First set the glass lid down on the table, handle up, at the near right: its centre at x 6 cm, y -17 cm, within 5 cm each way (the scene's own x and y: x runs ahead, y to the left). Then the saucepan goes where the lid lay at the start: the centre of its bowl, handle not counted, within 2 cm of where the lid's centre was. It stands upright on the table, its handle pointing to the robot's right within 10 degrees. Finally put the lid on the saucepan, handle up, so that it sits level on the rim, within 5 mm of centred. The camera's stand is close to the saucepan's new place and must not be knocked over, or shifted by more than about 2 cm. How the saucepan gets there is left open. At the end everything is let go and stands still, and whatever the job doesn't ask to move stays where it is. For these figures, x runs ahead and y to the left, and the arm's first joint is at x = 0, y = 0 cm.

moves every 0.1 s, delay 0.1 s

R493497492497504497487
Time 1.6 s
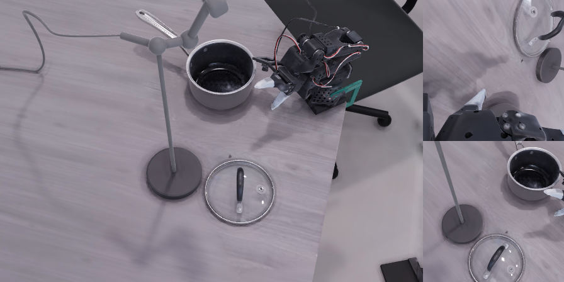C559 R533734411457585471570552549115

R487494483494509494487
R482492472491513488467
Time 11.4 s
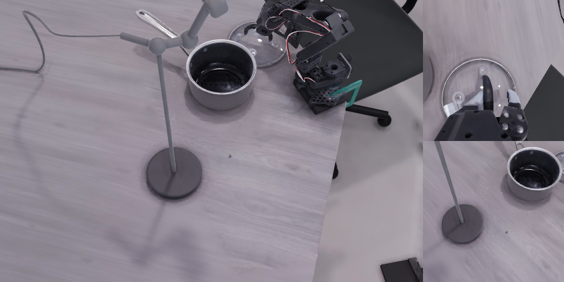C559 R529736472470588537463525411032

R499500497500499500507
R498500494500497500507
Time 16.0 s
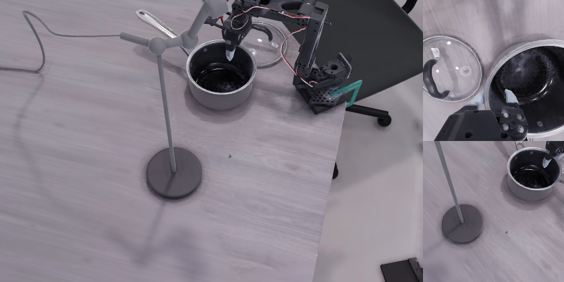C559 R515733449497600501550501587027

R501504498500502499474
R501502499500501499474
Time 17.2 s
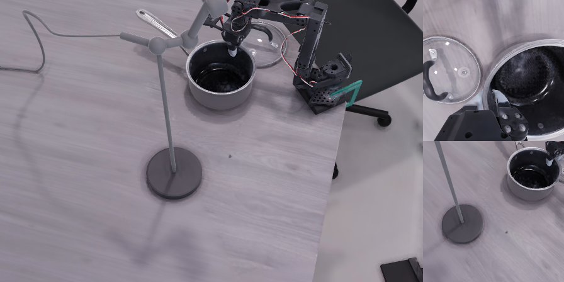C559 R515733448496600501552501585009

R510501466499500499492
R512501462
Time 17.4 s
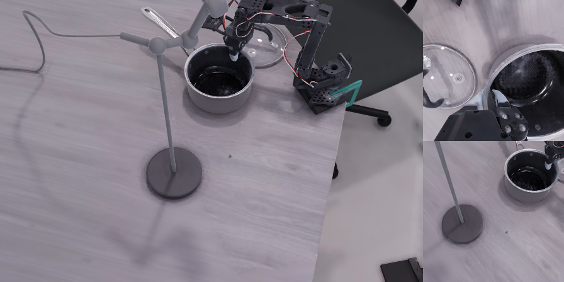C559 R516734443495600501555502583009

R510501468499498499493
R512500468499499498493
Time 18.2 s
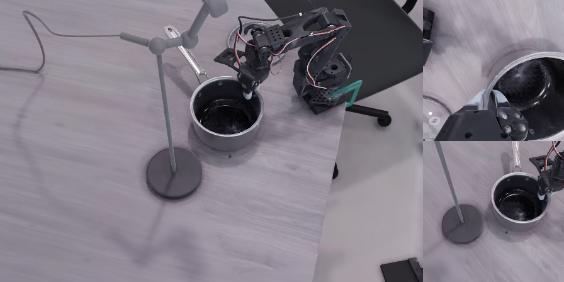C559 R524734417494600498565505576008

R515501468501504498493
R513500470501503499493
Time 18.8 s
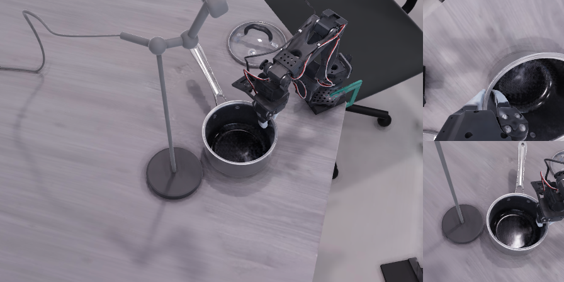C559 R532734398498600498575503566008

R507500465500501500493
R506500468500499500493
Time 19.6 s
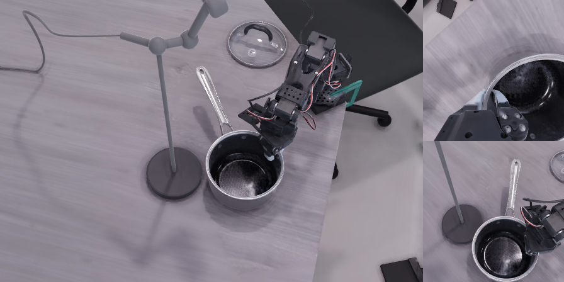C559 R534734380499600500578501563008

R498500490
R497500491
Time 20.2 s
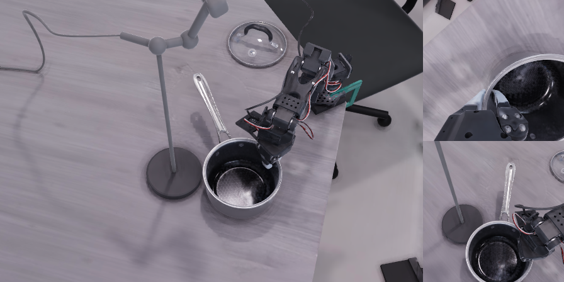C559 R532734375499600501578501563008

R499499497
R499499497
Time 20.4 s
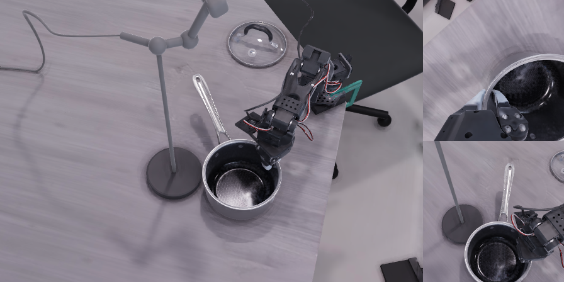C559 R532734375499600501577501563008

R499499497
R499499498
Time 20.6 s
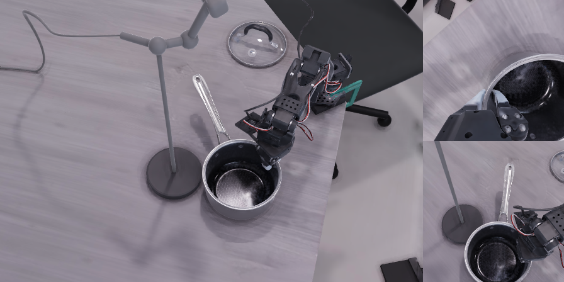C559 R532734375499600501577501563008

R499499498
R499499498
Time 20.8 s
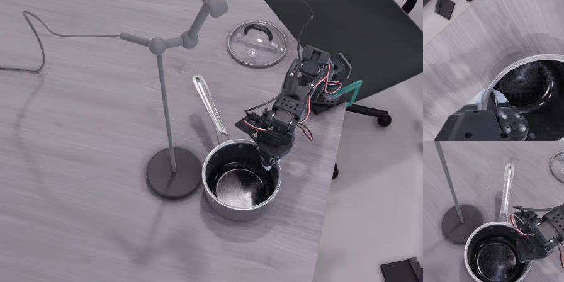C559 R532734375499600501577501563008

R499499498
hold
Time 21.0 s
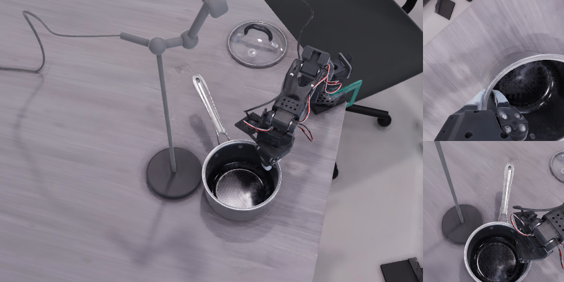C559 R532734375499600501577501563008

R500500499499499500520
R500500499499500500520
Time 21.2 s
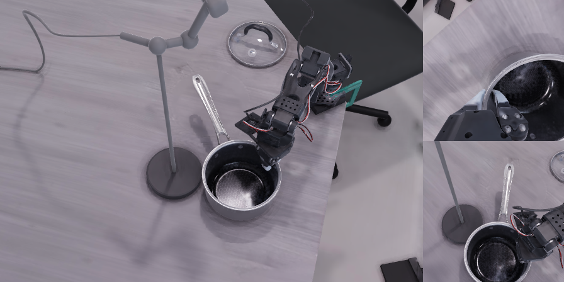C559 R532735375499600501577501563009

R500500500500500500517
R499498502500501500505
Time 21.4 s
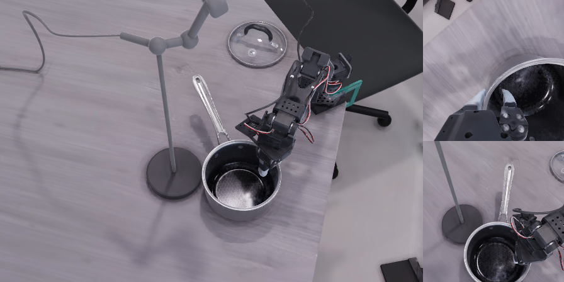C559 R533735374499600500577501564025

R499498501
R499498501
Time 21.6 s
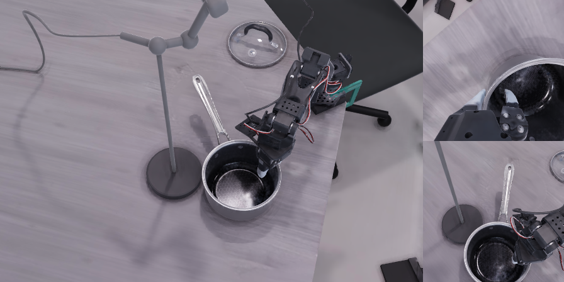C559 R533735374499600500577501564027

hold
R503489502498499501500
R506479504497498501500
R499470508493503503505
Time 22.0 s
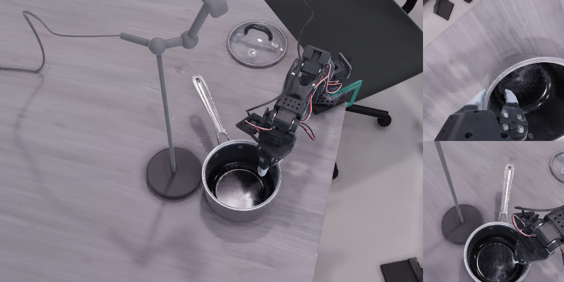C559 R533732374497600498577504564028

R491468511492508504505
R477478525492520504500
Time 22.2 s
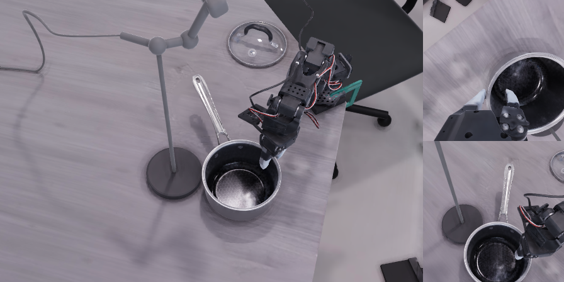C559 R533726376495600493577508563030

R467490535493529504500
R467494544493534503500
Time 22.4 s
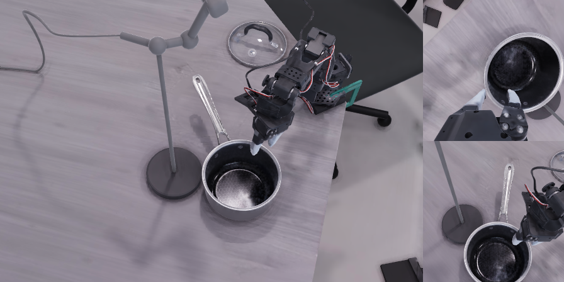C559 R527722381491599489586514550032

R471494545494533504500
R476495547494533504500
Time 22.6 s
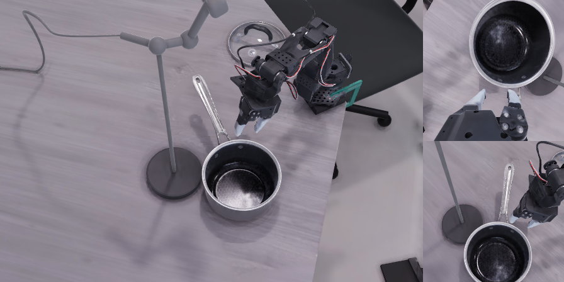C559 R520721390486598487595517527032

R480496548494534505500
R484497548494534506500
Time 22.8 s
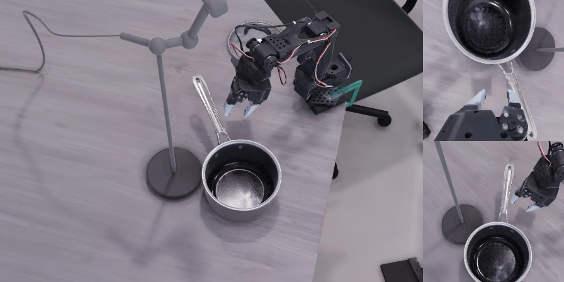C559 R515720400480597487598521504032

R488499548495534506500
R493502548495534506500
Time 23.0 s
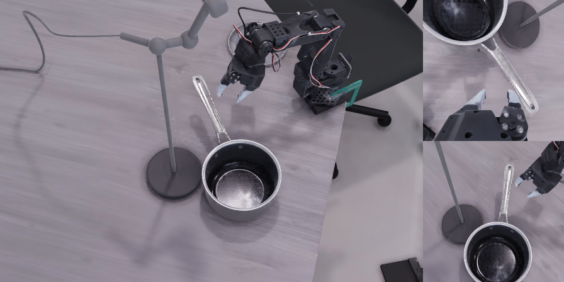C559 R512720410473595488595525480032

R496503548496534506500
R500504547496533506500
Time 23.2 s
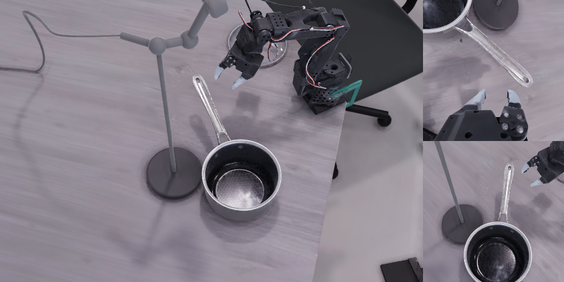C559 R510720419466594492586527457032

R503505547497534506500
R508506545497534507500
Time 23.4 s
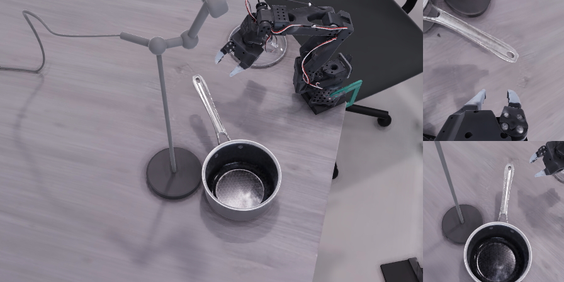C559 R510721429461592498572529437032

R512506545497534507500
R517505543498533507500
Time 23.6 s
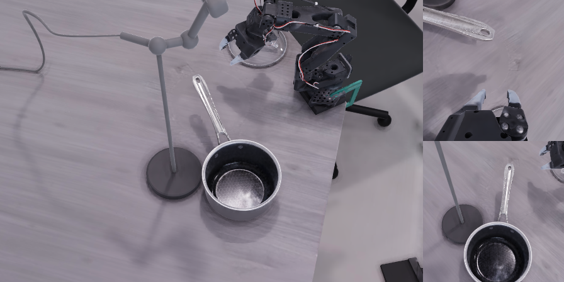C559 R512722438457590506553531421032

R520505541499534508500
R524507538499533508500
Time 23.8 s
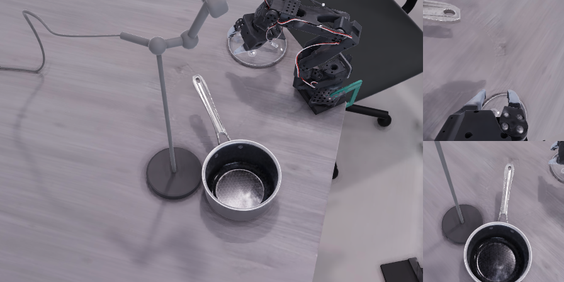C559 R515723447455588516532532411032

R527509537500533508500
R528510532501530507506
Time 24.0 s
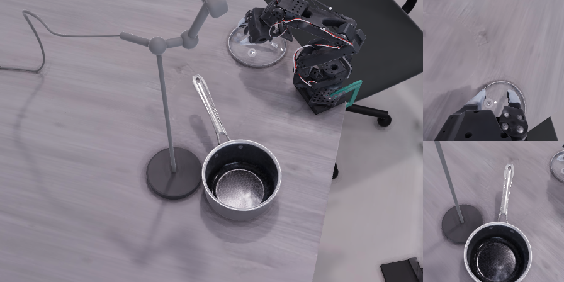C559 R520725455455585526508533406032

R527511527502527506506
R522509519501521505506
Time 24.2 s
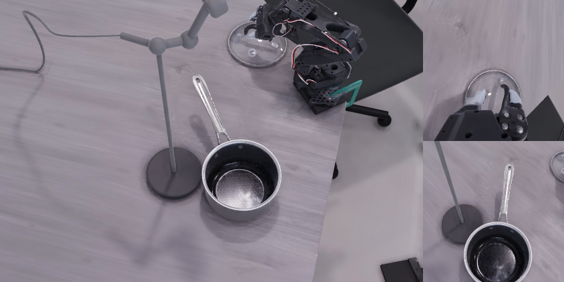C559 R525727462457583536488534407035

R517507513501515503500
R509504507501508502500
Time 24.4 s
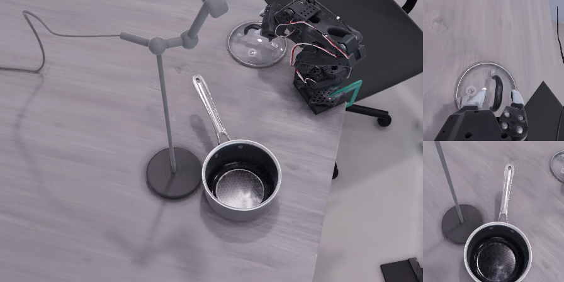C559 R529728465460581542475535410039

R503502502500503501500
hold
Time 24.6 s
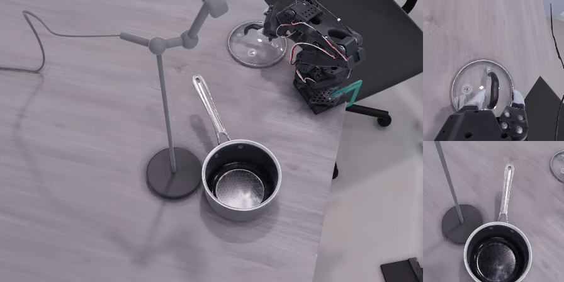C559 R530729467461580544471535411039

hold
R500506502498503501500
R498512505497506502500
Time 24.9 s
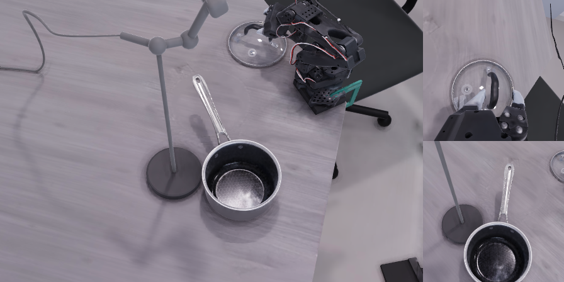C559 R530729467460580545470535411039

R498517505496507502500
R499518505496506502500
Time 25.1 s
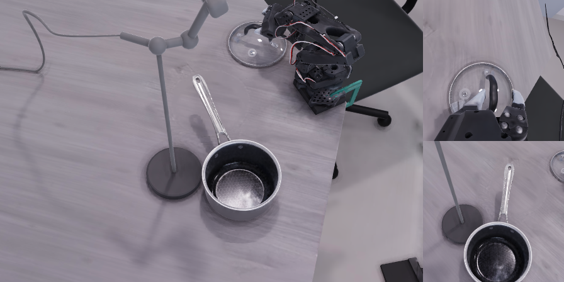C559 R529731468460579546466533412039

R500514506497505500492
R501510507497504499492
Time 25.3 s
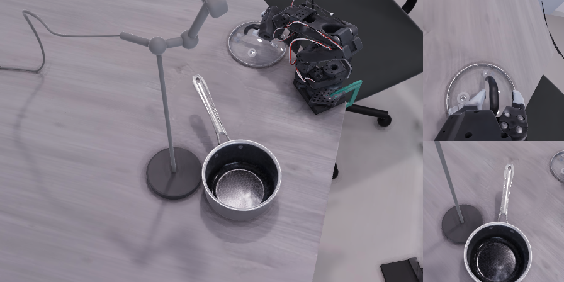C559 R529734470460579546462531413038

R501505505499503500463
R501502501499502500467
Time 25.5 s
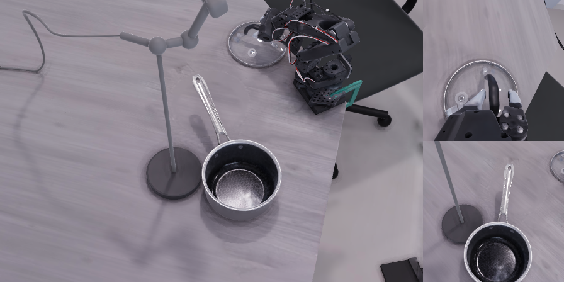C559 R529736470462581545461530413027

R501500500499501500480
hold
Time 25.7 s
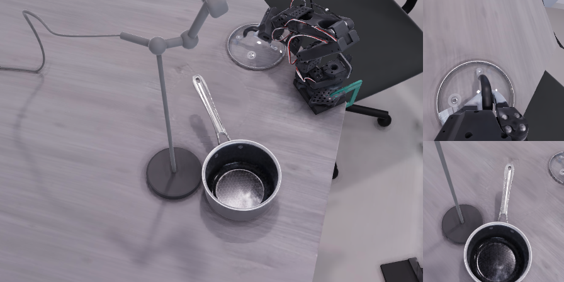C559 R529736471462581546459530414005

hold
hold
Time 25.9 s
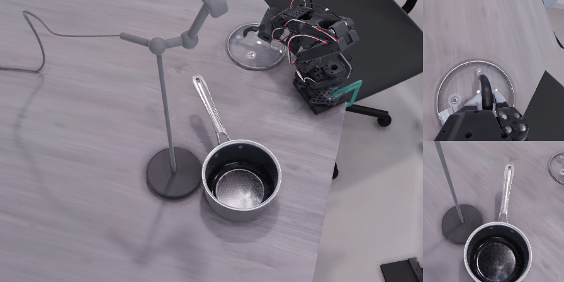C559 R529736471462581546459530414005

R500494500
R500487500
R497480499501498501496
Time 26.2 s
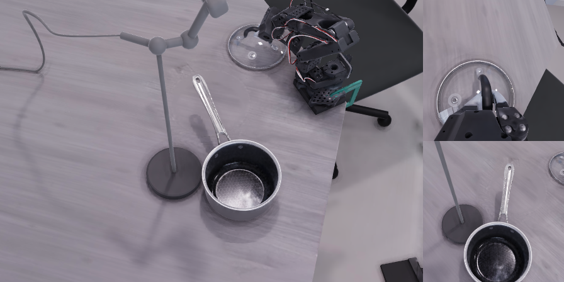C559 R530736470464583544460528413006

R493473501504497503496
R490472503506497505496
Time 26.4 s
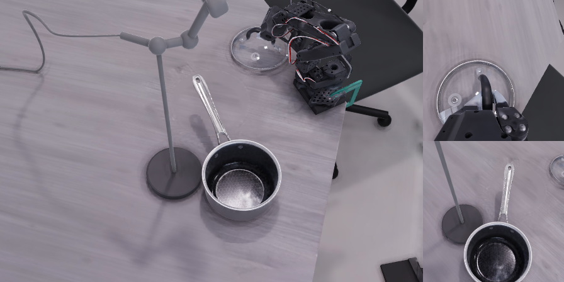C559 R531735469467585540461526412005

R490475504506497505496
R494485503504498504496
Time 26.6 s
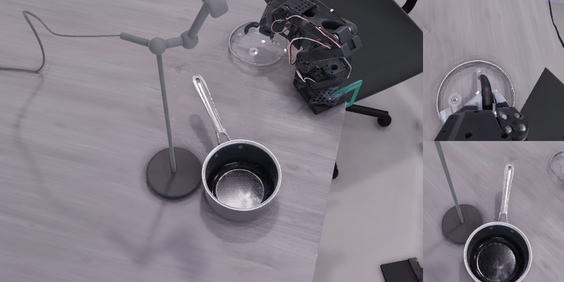C559 R529731469464584541462527411006

R495489504504499504496
R496490504504500504496
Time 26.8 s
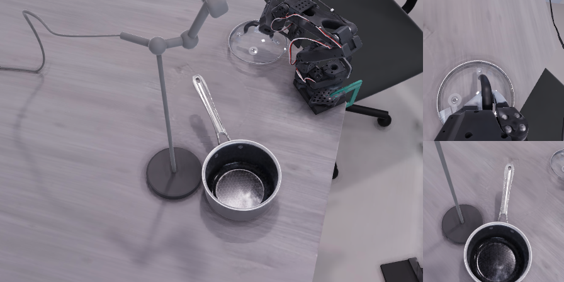C559 R529730468464584541463527411006

R496490504504500504496
R496491504504499503496
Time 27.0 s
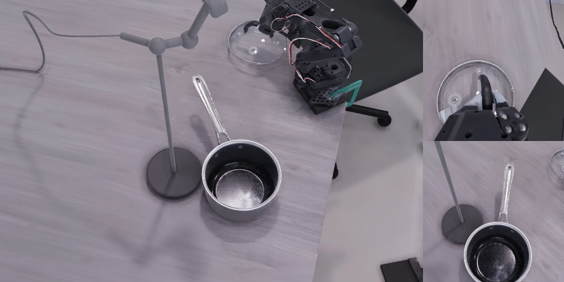C559 R529730468464584541463527411006

R496491504504499503496
R497493503503500503496
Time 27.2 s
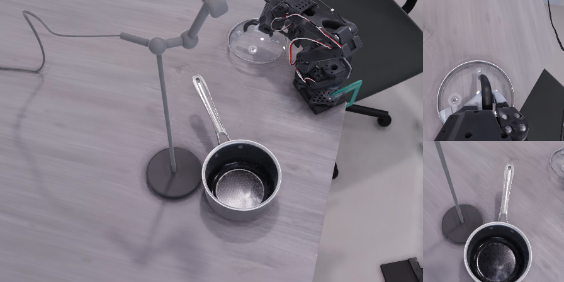C559 R529729469463583542462528412005

R498495501
R499497501
